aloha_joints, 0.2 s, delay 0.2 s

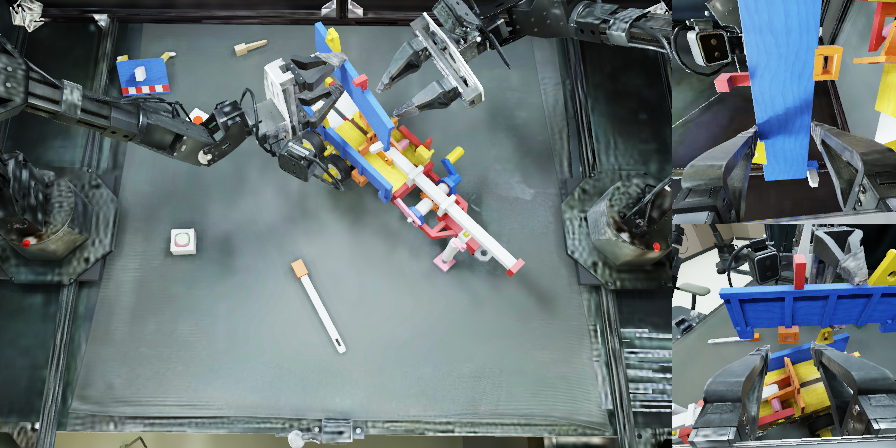R joints -48 3 33 85 71 -119, 126 -72 212, -49 83 -26, 87 49 -6, 39. L joints 8 3 42 -31 -50 107, 158 3 227, 50 -86 -2, -7 -1 -100, 52. Camera -362 5 993, 35 0 -93, 1 -100 0
[0.142, 0.049, 0.739, -0.538, -0.868, 1.873, 0.87, -0.837, 0.047, 0.572, 1.483, 1.241, -2.084, 0.65]

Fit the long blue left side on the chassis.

[0.142, 0.049, 0.739, -0.538, -0.868, 1.873, 0.19, -0.799, 0.075, 0.561, 1.506, 1.216, -2.101, 0.67]
